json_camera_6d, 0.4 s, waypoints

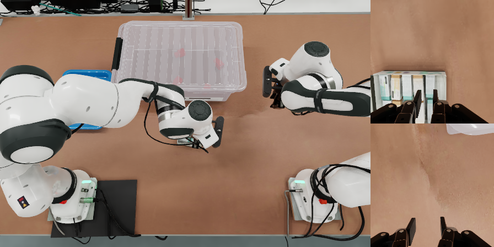R 389 -97 978, 0 35 94, 13 -93 34, 42. L 55 64 1002, 4 30 95, -19 94 -29, 21. Camera 1040, -1 -35 -94
{"right": {"position": [0.389, -0.097, 0.978], "rotation": [-0.991, -0.121, 0.050, 0.131, -0.930, 0.342], "gripper": 0.042}, "left": {"position": [0.055, 0.064, 1.002], "rotation": [0.982, 0.168, -0.090, -0.187, 0.939, -0.289], "gripper": 0.021}}

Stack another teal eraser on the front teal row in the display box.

{"right": {"position": [0.389, -0.096, 0.978], "rotation": [-0.991, -0.123, 0.051, 0.133, -0.930, 0.343], "gripper": 0.042}, "left": {"position": [-0.030, 0.056, 0.994], "rotation": [0.976, 0.204, -0.080, -0.218, 0.928, -0.301], "gripper": 0.021}}
